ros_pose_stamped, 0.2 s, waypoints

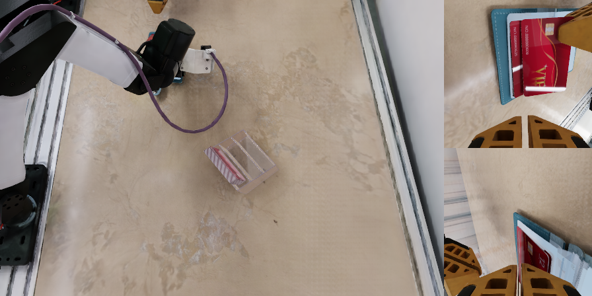R 295 92 39, 10 85 -52, -10 -51 -85, 0. L 249 184 62, -10 -66 -75, -10 -74 67, 0. Camera 382 -537 753, 2 44 -90, 100 -3 1
right_pose: {position: {x: 0.2945, y: 0.0924, z: 0.0385}, orientation: {x: -0.869, y: 0.067, z: -0.017, w: 0.489}}
right_gripper: {position: 0.0003}
left_pose: {position: {x: 0.2487, y: 0.1837, z: 0.0620}, orientation: {x: 0.932, y: -0.066, z: -0.027, w: 0.355}}
left_gripper: {position: 0.0000}

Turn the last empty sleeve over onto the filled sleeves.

right_pose: {position: {x: 0.2913, y: 0.0735, z: 0.0484}, orientation: {x: -0.868, y: 0.057, z: -0.020, w: 0.494}}
right_gripper: {position: 0.0000}
left_pose: {position: {x: 0.2491, y: 0.1762, z: 0.0582}, orientation: {x: 0.931, y: -0.062, z: -0.028, w: 0.359}}
